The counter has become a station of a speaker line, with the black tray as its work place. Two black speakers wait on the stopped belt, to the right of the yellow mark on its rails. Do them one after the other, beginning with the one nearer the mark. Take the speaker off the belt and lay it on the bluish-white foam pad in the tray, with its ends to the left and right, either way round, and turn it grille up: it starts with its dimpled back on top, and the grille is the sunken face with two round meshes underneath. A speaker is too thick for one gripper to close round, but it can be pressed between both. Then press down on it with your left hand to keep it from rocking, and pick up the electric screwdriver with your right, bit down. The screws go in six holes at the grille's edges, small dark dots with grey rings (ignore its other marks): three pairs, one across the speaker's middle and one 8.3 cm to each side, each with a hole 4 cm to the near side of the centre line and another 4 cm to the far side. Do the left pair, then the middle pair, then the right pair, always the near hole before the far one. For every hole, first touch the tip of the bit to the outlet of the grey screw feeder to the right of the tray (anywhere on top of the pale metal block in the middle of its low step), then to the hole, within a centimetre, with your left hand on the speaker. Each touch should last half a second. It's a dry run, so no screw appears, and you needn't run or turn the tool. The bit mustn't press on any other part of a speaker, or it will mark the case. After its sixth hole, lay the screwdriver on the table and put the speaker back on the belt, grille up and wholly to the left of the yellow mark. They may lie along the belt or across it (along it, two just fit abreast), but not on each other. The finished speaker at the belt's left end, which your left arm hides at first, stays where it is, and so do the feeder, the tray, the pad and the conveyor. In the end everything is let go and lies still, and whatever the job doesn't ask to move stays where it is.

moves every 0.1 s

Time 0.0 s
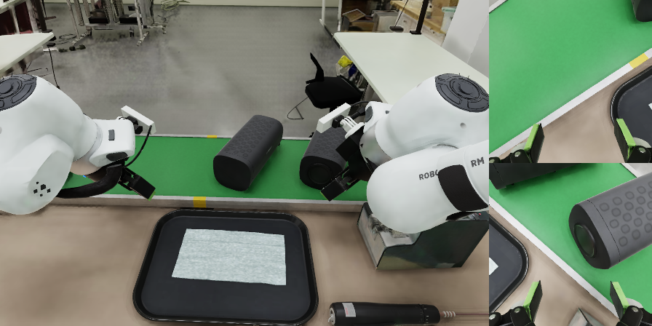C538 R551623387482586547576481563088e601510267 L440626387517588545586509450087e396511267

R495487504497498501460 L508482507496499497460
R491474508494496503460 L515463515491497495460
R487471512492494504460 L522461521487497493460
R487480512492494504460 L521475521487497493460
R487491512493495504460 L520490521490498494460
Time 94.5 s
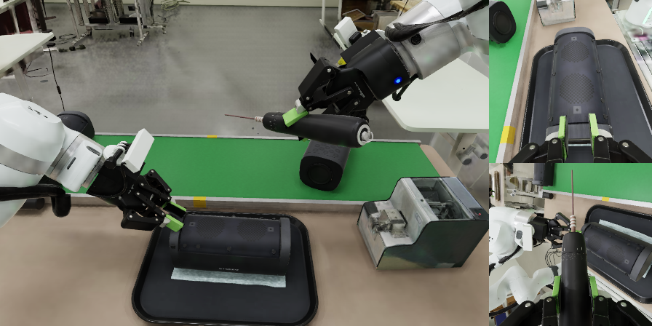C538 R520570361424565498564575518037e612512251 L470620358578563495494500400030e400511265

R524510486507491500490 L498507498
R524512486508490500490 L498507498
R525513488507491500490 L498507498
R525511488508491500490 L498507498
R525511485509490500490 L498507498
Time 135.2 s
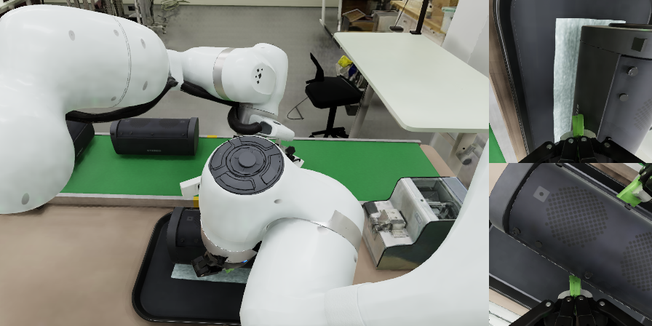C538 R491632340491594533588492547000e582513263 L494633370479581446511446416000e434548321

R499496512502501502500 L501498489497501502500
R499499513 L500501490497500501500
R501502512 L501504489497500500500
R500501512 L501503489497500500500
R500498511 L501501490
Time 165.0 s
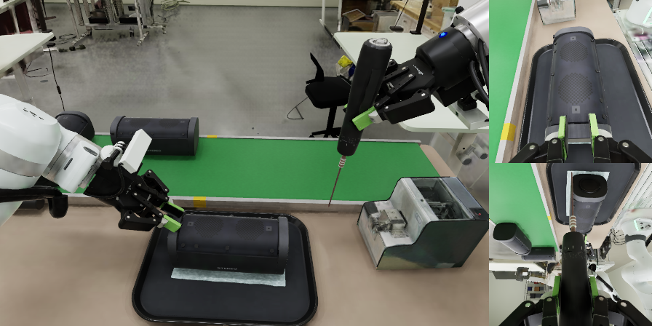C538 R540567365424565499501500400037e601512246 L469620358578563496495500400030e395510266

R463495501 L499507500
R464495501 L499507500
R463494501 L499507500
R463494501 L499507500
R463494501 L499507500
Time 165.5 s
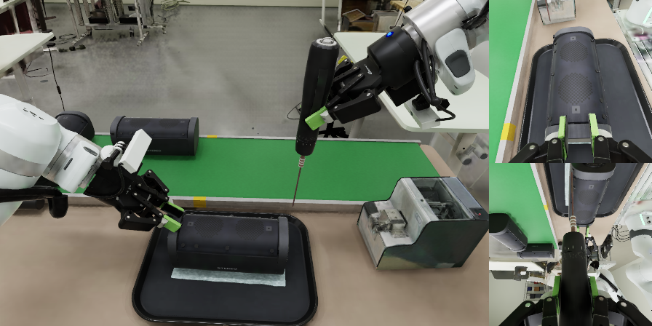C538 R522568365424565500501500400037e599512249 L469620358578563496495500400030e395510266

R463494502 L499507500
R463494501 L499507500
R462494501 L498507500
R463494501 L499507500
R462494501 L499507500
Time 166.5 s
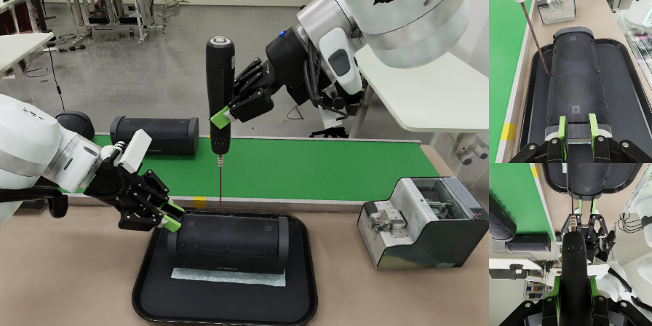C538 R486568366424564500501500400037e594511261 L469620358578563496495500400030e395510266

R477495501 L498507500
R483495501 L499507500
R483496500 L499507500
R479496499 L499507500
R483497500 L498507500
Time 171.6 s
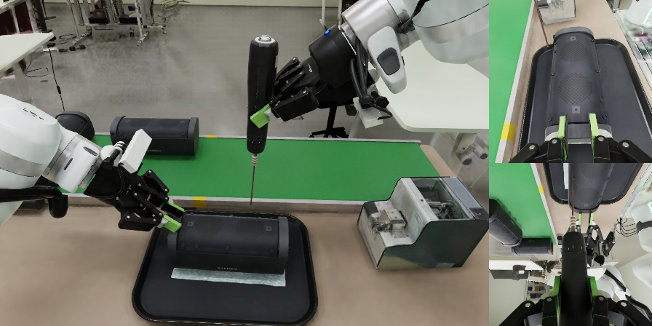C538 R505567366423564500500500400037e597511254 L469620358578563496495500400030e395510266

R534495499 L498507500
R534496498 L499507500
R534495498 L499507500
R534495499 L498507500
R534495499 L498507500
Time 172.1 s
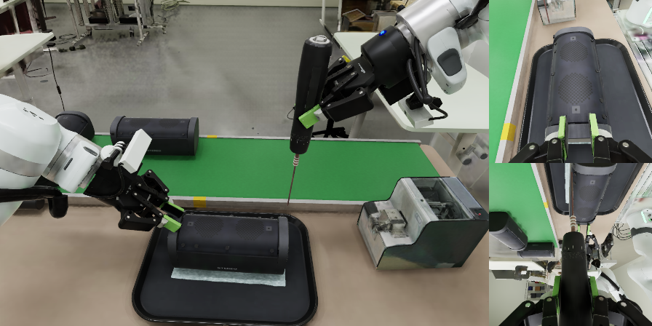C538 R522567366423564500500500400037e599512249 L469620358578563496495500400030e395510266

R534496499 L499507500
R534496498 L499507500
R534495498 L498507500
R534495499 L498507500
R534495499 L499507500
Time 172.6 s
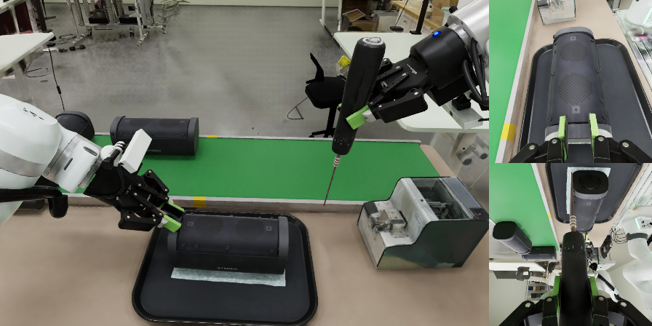C538 R540567366423564500500500400037e601512246 L469620358578563496495500400030e395510266

R534496499 L499507500
R534496499 L498507500
R534496499 L498507500
R534496499e507500501 L499507500
R535496499e508499503 L499507500
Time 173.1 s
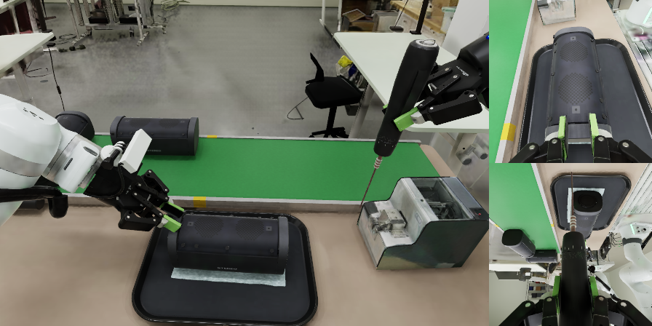C538 R560568365423564500500500400037e602513246 L469620358578563496495500400030e395510266

R534496500 L498507500
R533497500 L498507500
R533499501 L499507500
R525503500 L499507500
R515505500 L498507500
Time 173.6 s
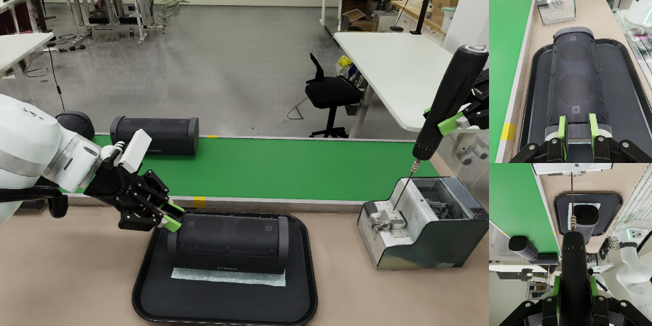C538 R576570365423564500500500400037e605512248 L469620358578563496495500400030e395510266

R503505501 L498507500
R501504501 L499507500
R501502501 L499507500
R500503501 L498507500
R501504501 L498507500
R501505501 L499507500
R502505501 L499507500
R502505501 L498507500
R502505501 L498507500
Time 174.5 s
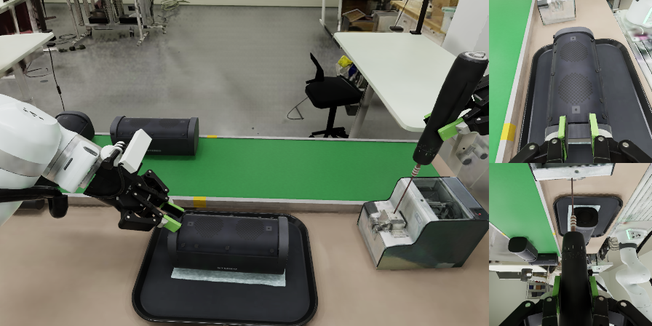C538 R576572365423563500500500400037e605512248 L469620358578563496495500400030e395510266

R502505501 L498507500
R502505501 L499507500
R502505501 L499507500
R502505501 L498507500
R502505501 L498507500
R501497501 L498507500
R500490501 L498507500
R487484498 L499507500
R473480495 L499507500
R462487492 L498507500
R463494493 L498507500
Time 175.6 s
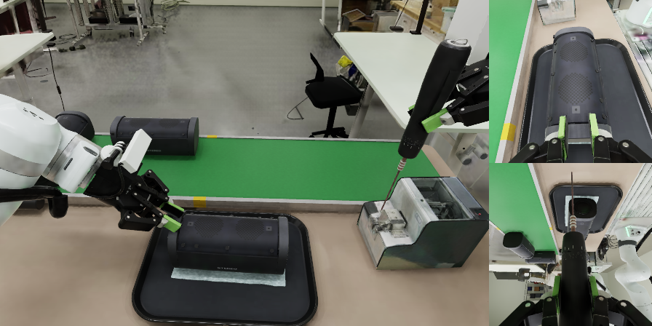C538 R566567363424564499501500400037e604513244 L469620358578563496495500400030e395510266

R466498493 L498507500
R466495493 L499507500
R465495493 L499507500
R465495493 L498507500
R464496494 L498507500
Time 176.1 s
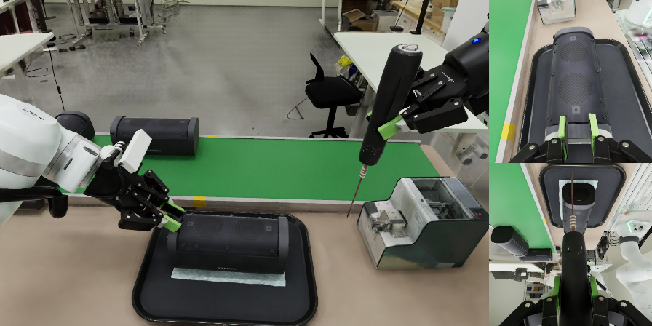C538 R548567359424564499501500400037e603515239 L469620358578563496495500400030e395510266

R464495493 L498507500
R465495493 L499507500
R465496493 L499507500
R465495493 L498507500
R464495493 L498507500
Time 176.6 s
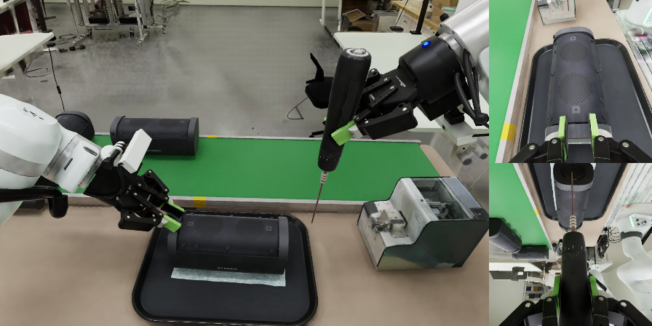C538 R532567355424564499501500400037e602515237 L469620358578563496495500400030e395510266

R464495493 L498507500
R464495494 L499507500
R465495494 L498507500
R465495494e502498506 L498507500
R464495494e502497508 L498507500
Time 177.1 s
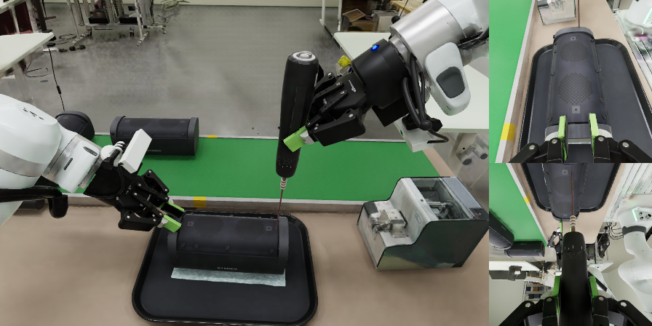C538 R515567351424565499501500400037e601516236 L469620358578563496495500400030e395510266

R463496494 L498507500
R466496495 L498507500
R478496498 L498507500
R481496498 L499507500
R482497498 L498507500
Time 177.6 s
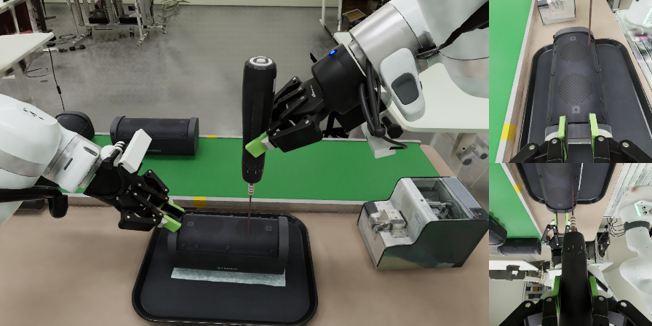C538 R502568348424565499501500400037e601515239 L469620358578563496495500400030e395510266

R480497497 L498507500
R484496499 L498507500
R489495500 L498507500
R491497500 L499507500
R492500500 L499507500
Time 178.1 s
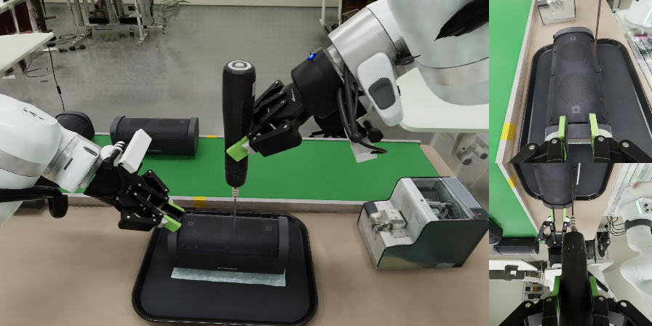C538 R495569347424565499501500400037e600514241 L469620358578563496495500400030e395510266

R493502500 L498507500
R493502500 L498507500
R493501499 L498507500
R494499500 L498507500
R495497500 L498507500
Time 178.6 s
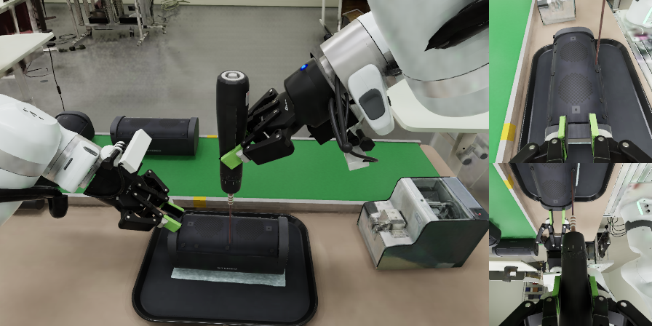C538 R493572346424565499500500400037e599514242 L469620358578563496495500400030e395510266

R497495501 L498507500
R497495501 L499507500
R497495501 L498507500
R497495501 L498507500
R498497500 L498507500
L499507500
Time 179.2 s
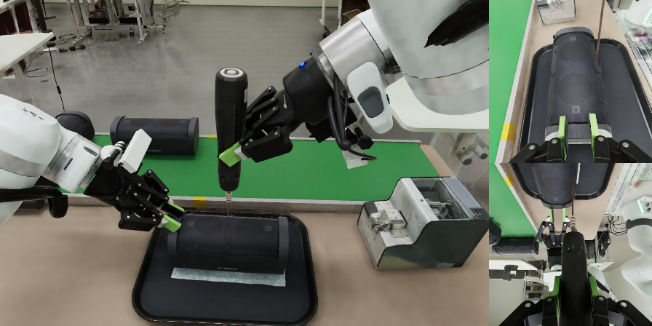C538 R493571346423564500500500400037e599514242 L469620358578563496495500400030e395510266

L499507500
L498507500
L498507500
L498507500
L498507500
L498507500
R500502500 L498507500
R499504501 L498507500
R499506501 L498507500
R499507501 L498507500
R501506500 L498507500
R502504500 L499507500
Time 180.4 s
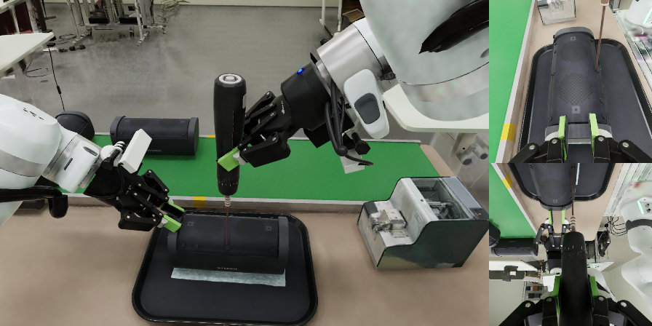C538 R492573346423564499500499400037e599513243 L469620358578563496495500400030e395510266

R502503500 L499507500
R503503500 L498507500
R503503500 L498507500
R503503500 L498507500
R502503500 L499507500
R502503500 L498507500
R502503500 L498507500
R502503501 L498507500
R501495501 L498507500
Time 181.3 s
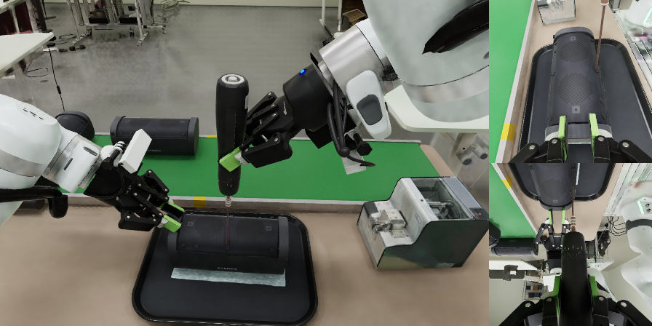C538 R493573346423564499500499400037e599514242 L469620358578563495495500400030e395510266

R500487501 L499507500
R511480504 L499507500
R521475505 L498507500
R532484506 L498507500
R533492506 L498507500
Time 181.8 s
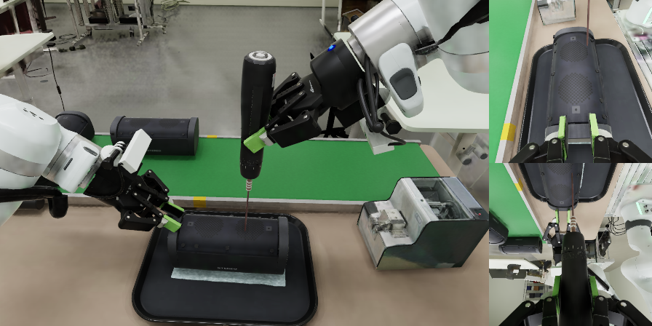C538 R503567349423564500500500400037e601514239 L469620358578563496495500400030e395510266

R533497506 L499507500
R533495506 L499507500
R533494506 L498507500
R533495506 L498507500
R533496506 L499507500
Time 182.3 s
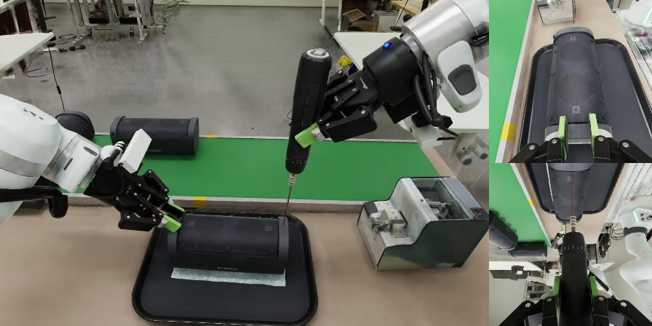C538 R521567353423564500500500400037e603515237 L469620358578563496495500400030e395510266

R533495506 L499507500
R533495506 L498507500
R533495506 L498507500
R534495506 L498507500
R533494506 L499507500
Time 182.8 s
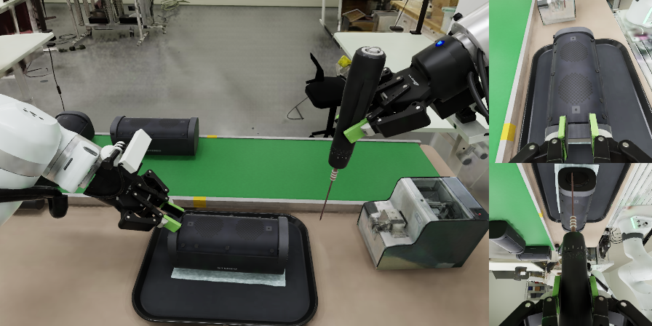C538 R539567357423564500500500400037e604515238 L469620358578563496495500400030e395510266

R533494507 L499507500
R533495508 L498507500
R533496508 L498507500
R533495508 L498507500
R532494507e507497510 L499507500
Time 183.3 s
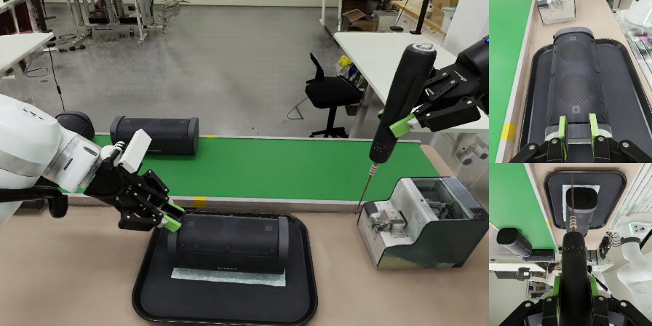C538 R557567361423564500500500400037e605514241 L469620358578563496495500400030e395510266

R533495508e507497511 L499507500
R533497508 L498507500
R533498508 L498507500
R533499508 L498507500
R523501505 L499507500
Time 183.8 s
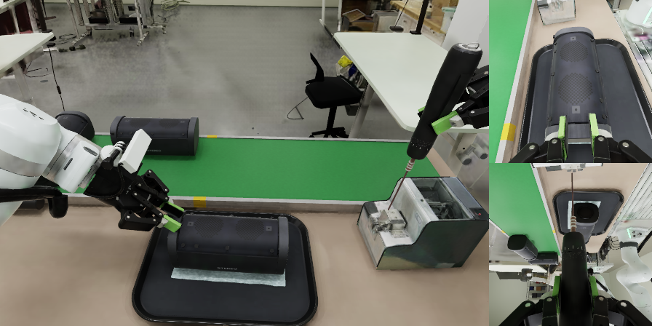C538 R574569365423564500500500400037e607513246 L469620358578563496495500400030e395510266

R513504503 L498507500
R503505501 L498507500
R501504501 L498507500
R500502500 L499507500
R500502500 L499507500
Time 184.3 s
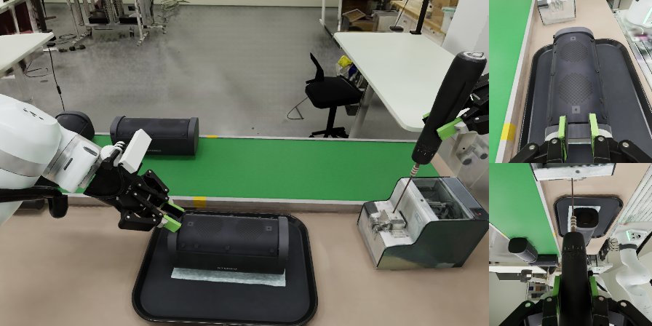C538 R576572365423564500500500400037e607512248 L469620358578563496495500400030e395510266

R500503500 L498507500
R501504500 L498507500
R501504500 L498507500
R502504500 L498507500
R501504500 L498507500
R501504500 L499507500
R501504500 L499507500
R501504500 L498507500
R501504500 L498507500
R501504500 L498507500
R500496500 L499507500
R500489500 L499507500
R486484500 L498507500
R471480500 L498507500
R475487499 L498507500
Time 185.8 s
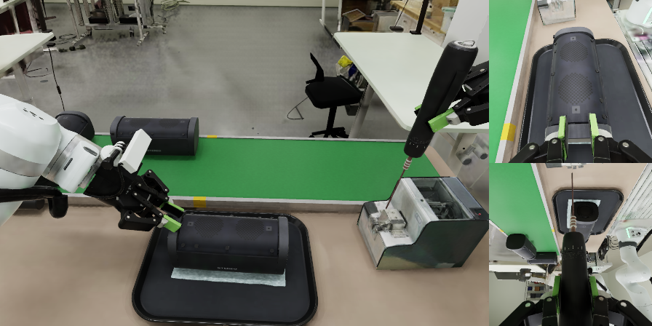C538 R570567365424565499501500400037e607512247 L469620358578563496495500400030e395510266

R477493501 L499507500
R474496500 L499507500
R461495500 L498507500
R460495500 L498507500
R464494500 L498507500
